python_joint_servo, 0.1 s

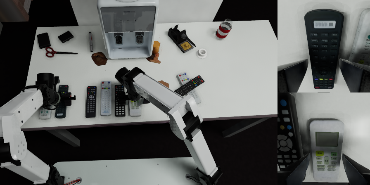R joints 39 135 110 -67 0 38, 338 -17 18, -2 -2 -100, 3 -100 2, 64. L joints 7 101 57 -30 0 3, 354 332 19, 26 1 -96, -3 100 0, 56. Camera -3 -4 893, 41 -4 -91, -3 -100 3
right.servo_j([0.679, 2.349, 1.917, -1.176, -0.006, 0.669])
right.gripper.move(0.064)
left.servo_j([0.120, 1.757, 1.000, -0.516, -0.007, 0.052])
left.gripper.move(0.056)

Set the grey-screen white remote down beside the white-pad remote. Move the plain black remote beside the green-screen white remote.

right.servo_j([0.678, 2.342, 1.935, -1.208, -0.011, 0.668])
right.gripper.move(0.066)
left.servo_j([0.116, 1.734, 1.025, -0.573, -0.007, 0.047])
left.gripper.move(0.058)
